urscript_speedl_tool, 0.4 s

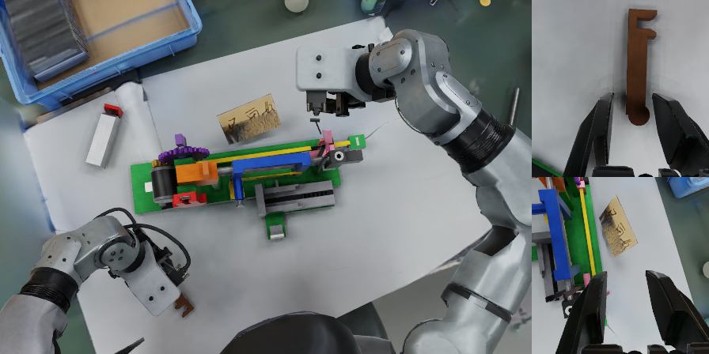R 66 631 228, -54 84 9, 2 -9 100, 31. L -170 803 -19, 23 93 -30, -75 -3 -66, 32. Camera 824, 0 98 18, 100 0 0

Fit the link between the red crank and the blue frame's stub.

speedl(in_tool([0.000, 0.000, 0.000, 0.00, 0.00, 0.00]), a=5) # right
rq_move(155) # right
speedl(in_tool([0.000, 0.001, 0.011, 0.00, 0.00, 0.00]), a=5) # left
rq_move(155) # left
